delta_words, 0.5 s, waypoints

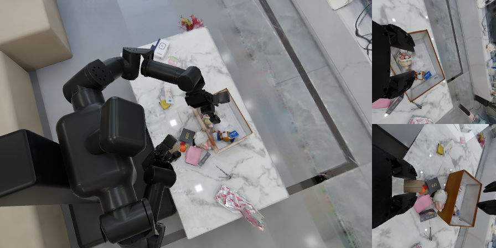R -58 1356 261, 36 84 39, 74 0 -68, 42. L 174 1282 437, 50 87 3, 5 0 -100, 65. Camera 1457, 0 96 28, 100 0 0

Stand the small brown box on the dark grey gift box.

R right 11 up 1 near 123 tipaway 2 ccw 3 tipright 2 close 7 L right 0 tipaway 0 open 1
